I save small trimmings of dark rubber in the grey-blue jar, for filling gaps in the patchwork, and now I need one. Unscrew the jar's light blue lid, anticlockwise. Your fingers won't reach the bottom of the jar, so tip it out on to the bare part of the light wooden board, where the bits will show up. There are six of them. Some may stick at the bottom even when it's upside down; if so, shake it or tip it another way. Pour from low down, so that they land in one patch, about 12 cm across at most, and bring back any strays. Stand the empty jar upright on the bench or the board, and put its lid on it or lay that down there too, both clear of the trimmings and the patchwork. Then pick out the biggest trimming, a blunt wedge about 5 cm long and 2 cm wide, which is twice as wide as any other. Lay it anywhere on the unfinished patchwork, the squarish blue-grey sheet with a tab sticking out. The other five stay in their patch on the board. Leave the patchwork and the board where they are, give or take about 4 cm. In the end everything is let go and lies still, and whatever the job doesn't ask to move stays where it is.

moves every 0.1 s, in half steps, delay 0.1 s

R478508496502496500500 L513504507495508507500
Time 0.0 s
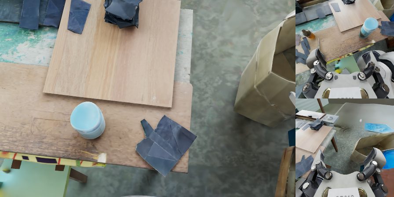C570 R601661319485528595599500516126e602709217 L401679289538555575589501454126e403686182

R457518492502490502500 L524508513489516516500
R437528488501486504500e502506449 L533510519484522521500e429430511
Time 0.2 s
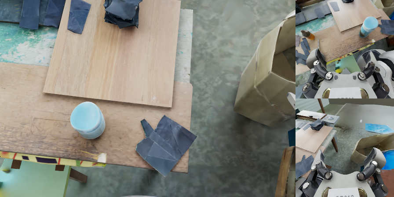C570 R598662318483527595598500518126e602709215 L402680290539558572587503451126e401684183

R429530486503484505500e506502440 L539512520481524525500e418410515
R418542482502480502500 L545520521474530530500
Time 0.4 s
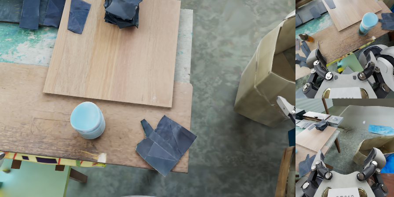C570 R590665317477525594597501524126e600711210 L406680293539567563581507442126e392675186

R406544482502478502500 L552518524473534532500
R400544481503478505500 L554518527473536533500
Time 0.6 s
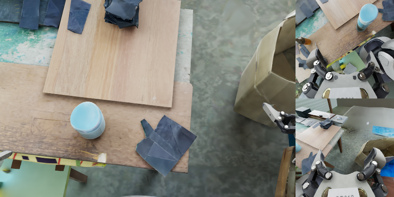C570 R583668315471524593596501530126e599712206 L410681295539574555575510434126e385668190

R398544480503478505500 L553518529471538535500e432378609
R396546478503476507500e464512452 L553518529471538535500e449372625
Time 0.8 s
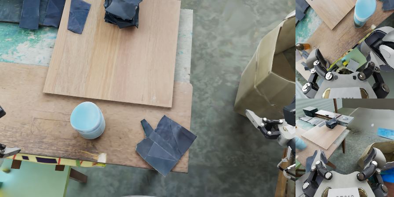C570 R573672314464522591593502537126e595714202 L416683298535583543564511424126e378658201

R396546478503476507500e468508453 L552518528473536535500
R398548478503476505500 L550518528475536536500
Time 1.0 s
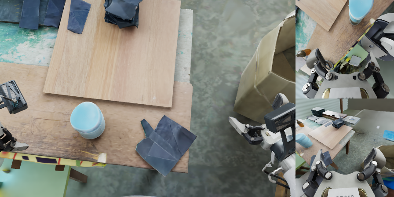C570 R560677311454519587589503546126e590715196 L423684302528592527549510413126e373643217

R396546478503476505500 L550518528475538534500
R396546478503478507500 L546516523480542529500
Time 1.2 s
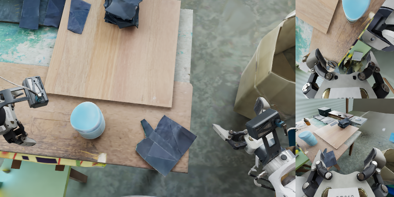C570 R550681309447516583584503554126e587716192 L429686305519597515535508407126e374633230

R396546480503476507500 L543516521485544526500
R396546478501476506500 L542516516490546520500
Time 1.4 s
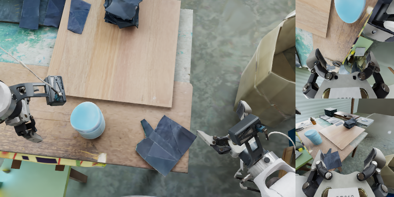C570 R542684308442514580581503558126e585716190 L432687307514599509523506403126e377628239

R398544478501476506500 L540516512493548517500
R394544477503476507500 L539514508496552509500
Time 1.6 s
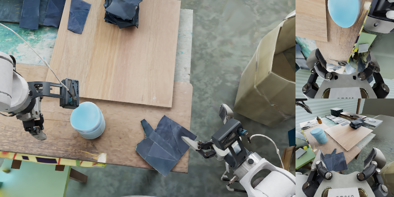C570 R532688306435512575576504565126e582716189 L437688309508600504506504400126e381623247

R396544480503476507500 L538514505499554506500e531466539
R396544478503476507500 L540514504503548507500e531462530
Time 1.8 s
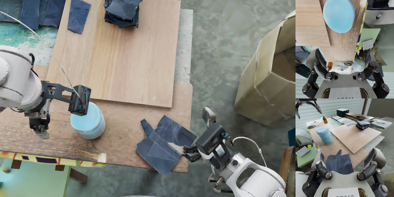C570 R519694303427509568568504573126e579717188 L442690310506600502481503402126e385619253

R439528488502486502500 L520506500503526507500
R478510496 L507502497502508502500
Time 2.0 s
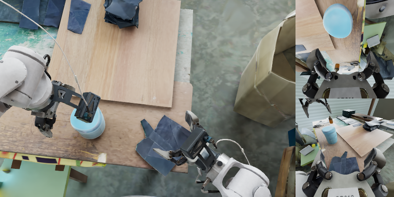C570 R511697301423508563564504577126e577717188 L445691310504600502470503405126e387617255

hold
hold
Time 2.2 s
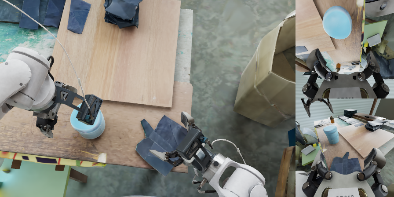C570 R511697301423508563564504577126e577717189 L445691310503600503470504405126e387617255

hold
R492504500 L508504500502508498500
R484508499500496502500 L514506501505514497500
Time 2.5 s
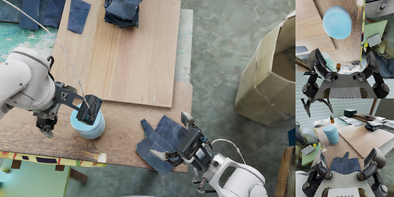C570 R511697301423508564564504577126e577717189 L446691310504600504469505405126e388615255

R476512497500494502500 L522510500507526495500
R472514499502494502500 L524512503509534496500e538420491
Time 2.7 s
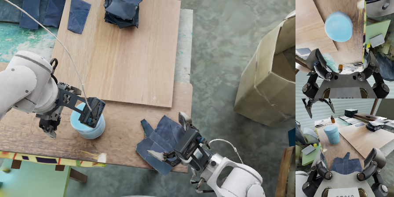C570 R509698301422507562562504578126e576718189 L450692311507600507462509408126e390610255

R466516497502492502500 L524516503508544500500e540438502
R466518497502492502500 L531520500506548501500
